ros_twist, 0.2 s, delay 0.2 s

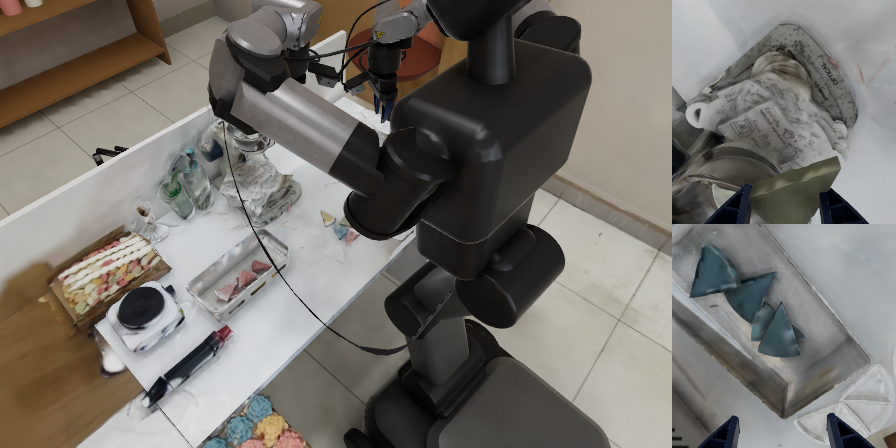R 430 -261 166, 0 0 -100, 89 -45 0, 42. L 450 71 327, 17 -4 -98, -87 45 -17, 31. Camera -276 610 1011, 45 -44 -77, -70 -72 0

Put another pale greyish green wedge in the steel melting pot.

right_twist: {linear: {x: 0.000, y: 0.000, z: 0.000}, angular: {x: 0.00, y: 0.00, z: 0.00}}
right_gripper: {position: 0.042}
left_twist: {linear: {x: 0.054, y: 0.022, z: 0.017}, angular: {x: -0.07, y: -0.04, z: 0.32}}
left_gripper: {position: 0.027}
